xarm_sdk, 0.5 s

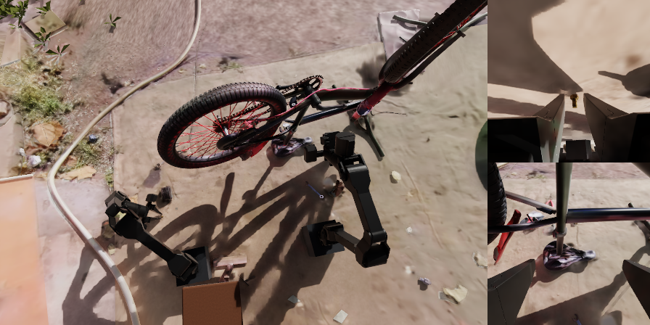R 353 -312 387, 76 0 -65, 0 -100 1, 86. L 264 463 15, -25 -58 -77, 92 -39 0, 19. Camera 20 64 1237, 34 -6 -94, -19 -98 0
right.set_servo_cartesian([353.1, -311.6, 386.9, 179.4, -49.1, 0.5])
right.set_gripper_position(848)
left.set_servo_cartesian([264.1, 463.2, 14.7, 179.8, 39.3, 66.7])
left.set_gripper_position(184)

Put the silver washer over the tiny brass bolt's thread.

right.set_servo_cartesian([353.1, -311.5, 386.9, 179.3, -49.1, 0.6])
left.set_servo_cartesian([267.9, 450.3, 35.4, 176.6, 32.1, 57.5])
left.set_gripper_position(182)
